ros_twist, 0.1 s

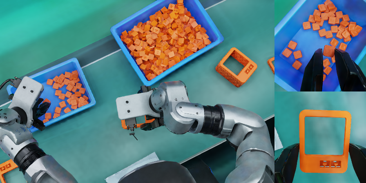R 237 -52 93, 8 36 -93, 96 -27 -2, 63. L 361 157 74, 26 -49 -83, -80 -59 10, 16. Camera 115 14 1029, 18 -8 -98, -41 -91 0

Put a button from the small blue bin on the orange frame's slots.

right_twist: {linear: {x: 0.001, y: 0.121, z: -0.046}, angular: {x: -0.01, y: 0.01, z: 0.25}}
right_gripper: {position: 0.052}
left_twist: {linear: {x: -0.039, y: 0.003, z: -0.003}, angular: {x: -0.02, y: 0.02, z: -0.20}}
left_gripper: {position: 0.002}
